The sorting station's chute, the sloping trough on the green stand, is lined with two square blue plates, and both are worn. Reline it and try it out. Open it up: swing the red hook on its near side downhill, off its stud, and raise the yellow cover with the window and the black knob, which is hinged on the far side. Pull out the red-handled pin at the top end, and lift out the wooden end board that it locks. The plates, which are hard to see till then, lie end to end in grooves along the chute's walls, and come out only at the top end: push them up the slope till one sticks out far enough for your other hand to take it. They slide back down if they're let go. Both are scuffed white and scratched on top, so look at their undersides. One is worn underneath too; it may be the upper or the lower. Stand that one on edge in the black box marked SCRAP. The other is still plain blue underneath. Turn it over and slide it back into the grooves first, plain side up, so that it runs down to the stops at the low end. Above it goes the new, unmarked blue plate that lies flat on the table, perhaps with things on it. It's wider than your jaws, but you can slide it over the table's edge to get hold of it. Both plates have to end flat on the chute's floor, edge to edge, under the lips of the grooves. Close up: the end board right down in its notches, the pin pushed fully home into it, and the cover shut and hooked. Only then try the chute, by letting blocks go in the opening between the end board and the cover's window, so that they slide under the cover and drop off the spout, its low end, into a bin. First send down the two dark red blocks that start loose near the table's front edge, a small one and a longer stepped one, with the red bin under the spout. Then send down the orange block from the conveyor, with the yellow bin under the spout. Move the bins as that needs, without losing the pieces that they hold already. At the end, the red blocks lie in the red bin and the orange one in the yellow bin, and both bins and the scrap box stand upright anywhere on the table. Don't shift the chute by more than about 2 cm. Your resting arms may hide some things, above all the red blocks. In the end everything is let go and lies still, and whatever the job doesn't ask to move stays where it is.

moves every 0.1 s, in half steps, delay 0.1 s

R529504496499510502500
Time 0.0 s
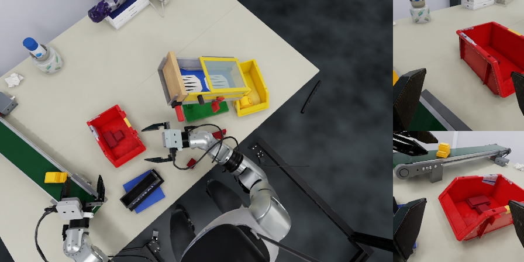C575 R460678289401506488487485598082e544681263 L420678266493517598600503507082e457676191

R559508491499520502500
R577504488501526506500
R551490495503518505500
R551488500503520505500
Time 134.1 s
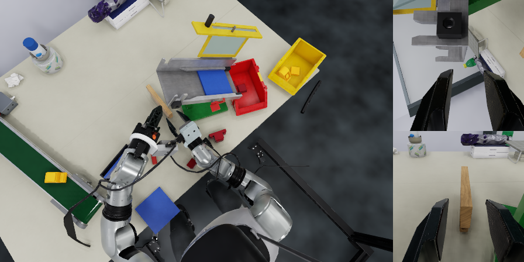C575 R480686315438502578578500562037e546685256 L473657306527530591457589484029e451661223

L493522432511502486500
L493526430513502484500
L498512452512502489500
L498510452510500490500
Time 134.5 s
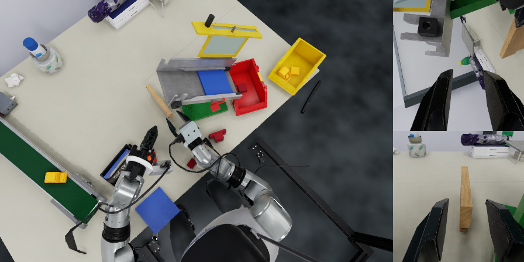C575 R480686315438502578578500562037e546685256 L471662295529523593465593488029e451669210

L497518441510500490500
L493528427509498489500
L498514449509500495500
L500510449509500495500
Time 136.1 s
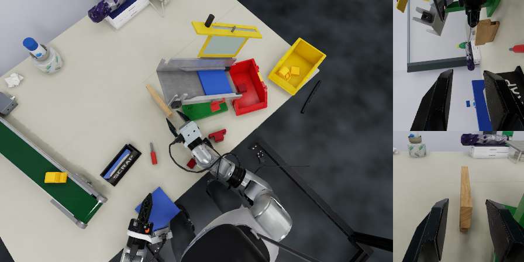C575 R480686315438502578578500562037e546685256 L468678252521505598484599498029e468665164

L506520435502494491500
L509532419499492489500
L508520442501496493500
L507522444501494493500
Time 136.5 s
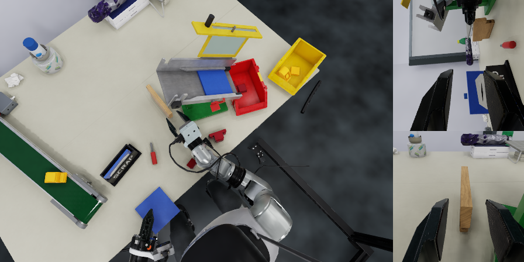C575 R480686315438502578578500562037e546685256 L468681241517503598488599499029e475660158

L510526434500492490500
L510536418497490487500
L510526441498494490500
L510532444498492490500
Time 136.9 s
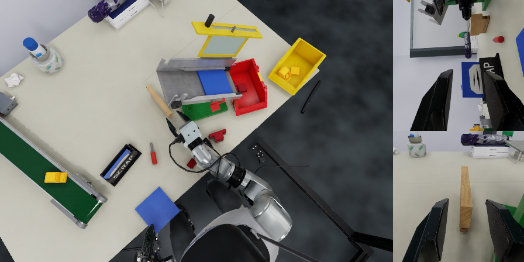C575 R480686315438502578578500562037e546685256 L468684230512501599490600500029e480656155

L512538435498488490500
L514546429494488488500
L515550437494488488500
L514556445494486488500
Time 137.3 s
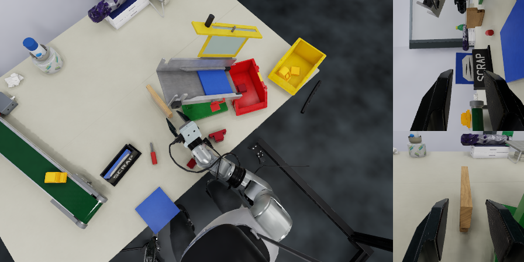C575 R480686315438502578578500562037e546685256 L468689221505499600493600501029e484656154

L513564459494486488500
L511564473494488488500
L512548482493492489500
L513540487493496489500
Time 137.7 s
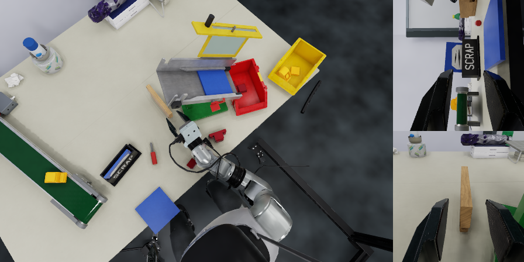C575 R480686315438502578578500562037e546685256 L468698217497499600496600501029e487660156

L512536494495496491500
L513534497495496491500
L515532494495498491500
L515528494495498491500
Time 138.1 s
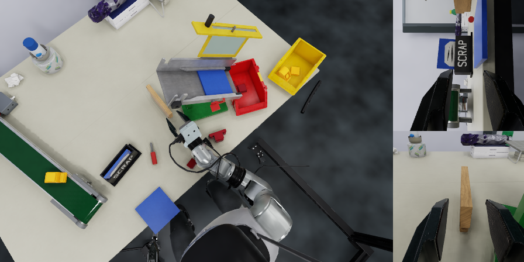C575 R480686315438502578578500562037e546685256 L467702218495499600497600501029e487664158

L515526494495498491500
L515524494495498491500
L514526496494498492500
L515522494494500492500
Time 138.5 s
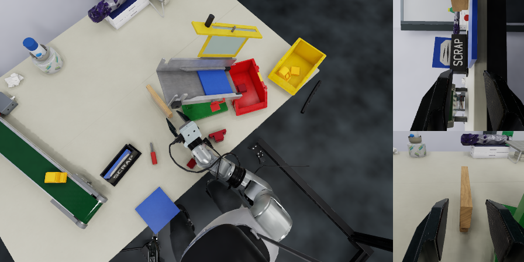C575 R480686315438502578578500562037e546685256 L467705219493499600498600501029e487666159

L516516490494500492500
L517512488494502492500
L517510488495502493500
L517512488495502493500
